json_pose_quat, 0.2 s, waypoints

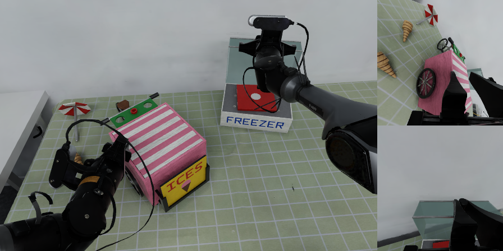R 661 -199 235, 97 -19 -17, -19 -98 0, 16. L 326 179 174, 90 -1 -43, 37 -48 79, 34. Camera 17 9 606, 66 3 -75, 0 -100 -5
{"right": {"position": [0.661, -0.199, 0.235], "rotation": [0.061, 0.762, -0.073, 0.641], "gripper": 0.016}, "left": {"position": [0.326, 0.179, 0.174], "rotation": [0.273, 0.730, 0.428, 0.458], "gripper": 0.034}}

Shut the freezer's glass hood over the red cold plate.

{"right": {"position": [0.652, -0.195, 0.234], "gripper": 0.012}, "left": {"position": [0.325, 0.187, 0.190], "rotation": [0.300, 0.730, 0.438, 0.431], "gripper": 0.036}}
